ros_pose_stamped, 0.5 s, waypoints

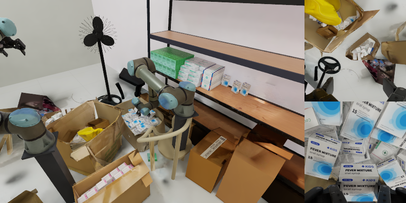R 451 -322 311, 27 -42 -87, 84 54 0, 55. L 371 529 1087, 48 -2 -88, 2 100 -2, 87. Camera -802 60 1399, 77 -27 -57, -33 -94 0
right_pose: {position: {x: 0.4510, y: -0.3221, z: 0.3111}, orientation: {x: 0.465, y: 0.847, z: -0.126, w: 0.226}}
right_gripper: {position: 0.0549}
left_pose: {position: {x: 0.3709, y: 0.5293, z: 1.0866}, orientation: {x: 0.006, y: 0.969, z: -0.011, w: 0.247}}
left_gripper: {position: 0.0871}

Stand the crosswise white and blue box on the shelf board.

right_pose: {position: {x: 0.4055, y: -0.3908, z: 0.4811}, orientation: {x: 0.562, y: 0.746, z: -0.171, w: 0.314}}
right_gripper: {position: 0.0148}
